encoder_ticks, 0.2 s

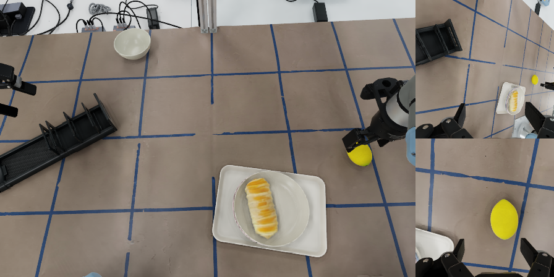R joints 69 -89 124 -126 -90 -29, 447 -404 112, 0 0 -100, 14 -99 0, 86. L joints -54 -86 -98 -106 57 31, 475 368 340, 10 -59 -80, 15 -79 60, 88. Camera 173 -15 785, 42 3 -91, -2 -100 -4
2832,1039,3459,619,1025,1714,86,1430,1075,936,847,2696,2398,88

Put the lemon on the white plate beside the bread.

2798,1099,3451,565,1026,1680,86,1430,1075,936,847,2696,2398,88
